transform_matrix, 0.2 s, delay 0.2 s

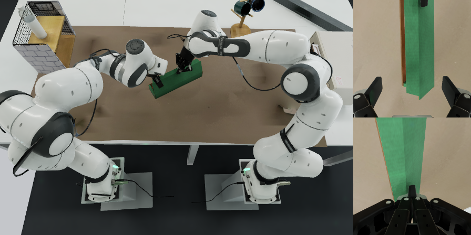R 481 17 127, -19 35 -91, -86 -51 -1, 0. L 435 131 135, 25 -13 -96, -86 -48 -15, 88. Camera -203 21 1079, 40 0 -92, 1 -100 0
right matrix: 0.472 -0.860 -0.195 0.481 -0.784 -0.510 0.354 0.017 -0.404 -0.015 -0.915 0.127; gripper: 0.000
left matrix: 0.442 -0.863 0.247 0.435 -0.866 -0.482 -0.133 0.131 0.234 -0.155 -0.960 0.135; gripper: 0.088

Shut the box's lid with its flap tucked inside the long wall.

right matrix: 0.457 -0.866 -0.205 0.489 -0.793 -0.501 0.346 0.025 -0.403 0.005 -0.915 0.107
left matrix: 0.457 -0.857 0.239 0.446 -0.859 -0.495 -0.132 0.113 0.232 -0.145 -0.962 0.127; gripper: 0.087
